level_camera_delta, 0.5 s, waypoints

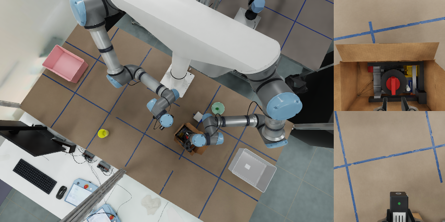R -1 1128 41, -1 100 0, 67 0 75, 31. L 197 1183 -78, -1 100 0, -75 0 66, 28. Camera 1362, 0 99 12, 100 0 0

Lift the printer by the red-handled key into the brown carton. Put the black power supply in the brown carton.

R614517430500498500487 L609477490498538519500
